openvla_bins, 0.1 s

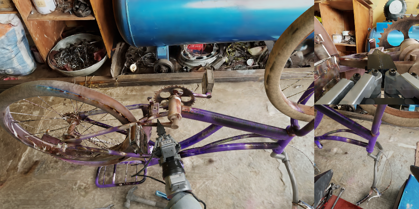R 549 197 796, -21 -20 96, 93 -33 14, 101. L 4 56 994, -25 -83 49, 96 -26 6, 0. Camera 1330, -11 -65 -75

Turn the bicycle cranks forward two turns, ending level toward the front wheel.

128 128 128 128 128 128 255 128 129 129 126 129 127 0
